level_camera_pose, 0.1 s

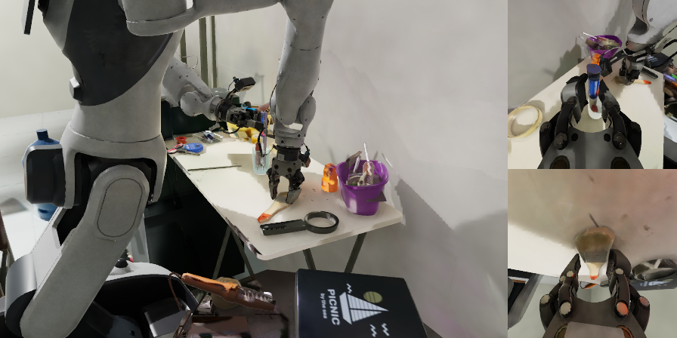R 76 525 985, -9 98 -15, 86 0 -51, 48. L 25 387 1203, 85 14 -51, -50 -10 -86, 17. Camera 536, 0 41 91, 100 0 0
R519631496491598485586500449048 L506597551585514449450490414017

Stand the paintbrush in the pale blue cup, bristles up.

R519628496491599486586501450028 L506597551584515449450490414030
